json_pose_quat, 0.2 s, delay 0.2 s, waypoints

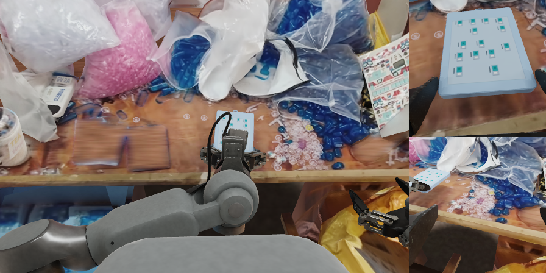R 424 -329 171, 93 26 -28, 27 -96 1, 100. L 594 -73 60, 78 -9 -62, -12 -99 0, 96. Camera 7 12 864, 61 -2 -79, -1 -100 1
{"right": {"position": [0.424, -0.329, 0.171], "rotation": [0.076, -0.791, -0.113, -0.596], "gripper": 0.100}, "left": {"position": [0.594, -0.073, 0.060], "rotation": [0.026, 0.898, -0.052, 0.436], "gripper": 0.096}}

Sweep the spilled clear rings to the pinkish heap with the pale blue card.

{"left": {"position": [0.603, -0.026, 0.057], "rotation": [0.026, 0.898, -0.053, 0.436], "gripper": 0.084}}
